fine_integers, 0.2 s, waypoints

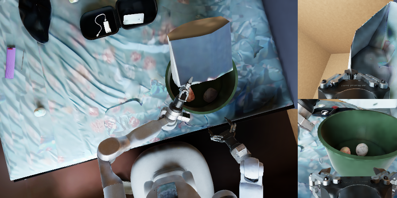R 290 -335 204, 76 21 -61, 26 -97 0, 103. L 536 -241 412, 60 -52 61, 55 -28 -79, 4. Camera 445 -63 1488, 5 3 -100, -27 -96 -5
28994,-33470,20361,-26965,-3503,-13213,10340,53551,-24071,41197,-3798,10364,-19531,379

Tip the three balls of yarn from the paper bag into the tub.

28994,-33470,20361,-26965,-3503,-13213,10340,54386,-24322,41368,-4144,10728,-19484,0
